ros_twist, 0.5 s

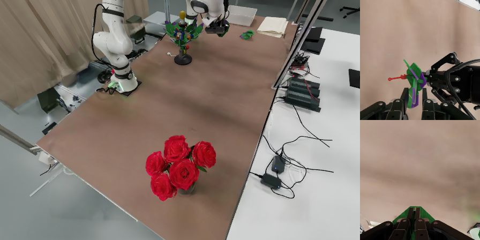R 495 -14 297, 2 55 -84, -98 -17 -14, 7. L 478 45 385, 17 -47 -87, 4 -88 48, 24. Camera 859 -1159 866, -32 51 -80, 86 50 -3

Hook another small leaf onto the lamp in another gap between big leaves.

right_twist: {linear: {x: 0.000, y: 0.000, z: 0.000}, angular: {x: 0.00, y: 0.00, z: 0.00}}
right_gripper: {position: 0.000}
left_twist: {linear: {x: -0.001, y: -0.001, z: -0.001}, angular: {x: 0.00, y: 0.00, z: 0.00}}
left_gripper: {position: 0.024}
